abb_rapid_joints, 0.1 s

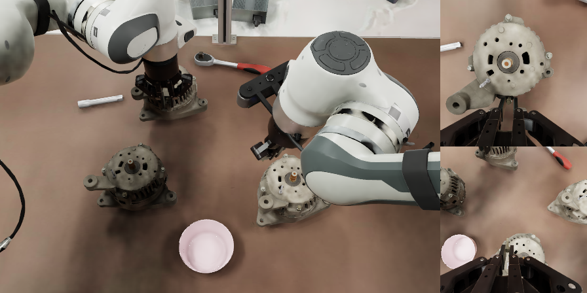R joints 23 7 24 -125 -10 144 18, 425 -96 222, 19 12 -97, 56 -83 0, 9. L joints -20 46 -18 -76 15 119 -42, 626 143 126, 0 0 -100, 5 -100 0, 17. Camera 0 0 911, 53 1 -84, 2 -100 0
T_ROB_R: MoveAbsJ [22.8,7.5,23.6,-124.7,-10.4,143.8,18.3], vmax, fine, tool0;
T_ROB_R: g_MoveTo 9.0;
T_ROB_L: MoveAbsJ [-19.6,45.9,-17.8,-76.0,15.1,119.2,-42.1], vmax, fine, tool0;
T_ROB_L: g_MoveTo 17.4;

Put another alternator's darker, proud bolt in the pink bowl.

T_ROB_R: MoveAbsJ [25.3,5.4,26.4,-131.1,-11.6,152.2,16.9], vmax, fine, tool0;
T_ROB_R: g_MoveTo 0.2;
T_ROB_L: MoveAbsJ [-19.6,46.0,-17.7,-76.3,15.2,119.8,-42.1], vmax, fine, tool0;
T_ROB_L: g_MoveTo 17.0;
